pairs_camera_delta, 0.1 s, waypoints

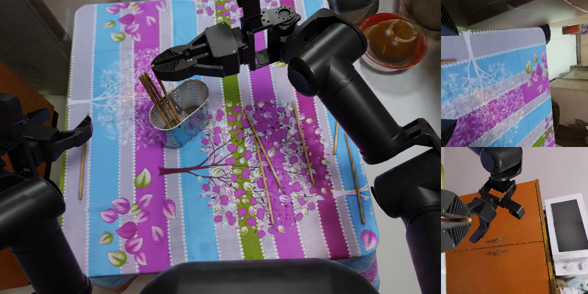R -110 -142 567, -96 28 -1, -26 -86 45, 5. L -337 -75 709, 18 -56 81, 98 18 -10, 94. Camera 769, 0 -31 -95

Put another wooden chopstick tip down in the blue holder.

R: position x=+5 y=+9 z=+24 rotation rx=-0.4 ry=+0.6 rz=+0.0 grip=-5
